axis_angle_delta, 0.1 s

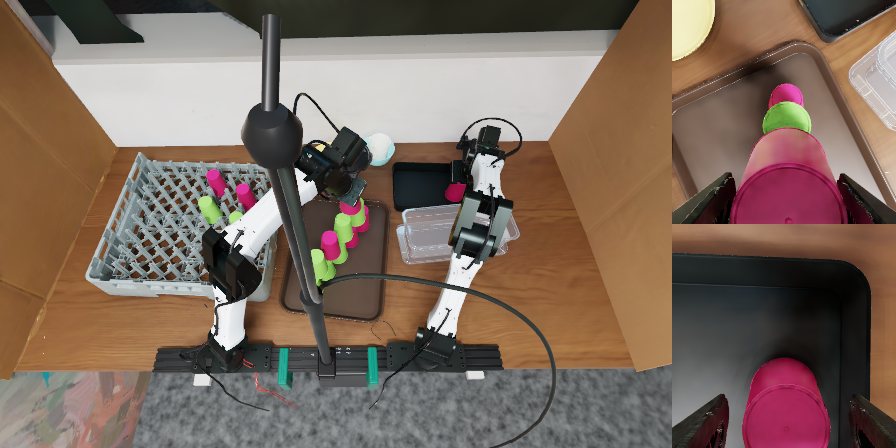R 533 -419 98, 48 -3 -88, -3 -100 1, 55. L 361 -60 263, 40 -28 -87, -56 -83 1, 47. Camera -180 -34 1010, 51 1 -86, 0 -100 -2

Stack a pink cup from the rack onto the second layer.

right position: -0.6 0.2 -2.5; rotation: 0.36 0.93 -0.04 2.7; gripper: 5.5
left position: 0.1 -0.1 -1.7; rotation: 0.70 0.72 0.02 2.1; gripper: 3.6
